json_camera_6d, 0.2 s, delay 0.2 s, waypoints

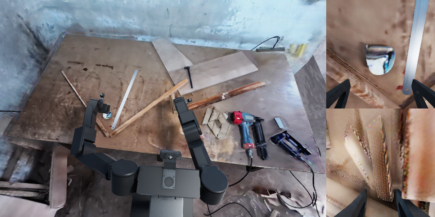R 133 -23 1444, 6 13 99, 32 94 -14, 40. L -458 15 1304, 1 28 96, 99 15 -5, 85. Camera 1271, 2 -48 -88
{"right": {"position": [0.133, -0.023, 1.444], "rotation": [0.945, -0.328, -0.013, 0.323, 0.936, -0.140], "gripper": 0.040}, "left": {"position": [-0.458, 0.015, 1.304], "rotation": [0.162, -0.949, 0.272, 0.987, 0.153, -0.054], "gripper": 0.085}}

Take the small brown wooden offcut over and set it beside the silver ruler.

{"right": {"position": [0.136, -0.018, 1.446], "rotation": [0.944, -0.329, -0.015, 0.324, 0.934, -0.150], "gripper": 0.026}, "left": {"position": [-0.458, 0.015, 1.304], "rotation": [0.158, -0.949, 0.274, 0.987, 0.151, -0.048], "gripper": 0.085}}
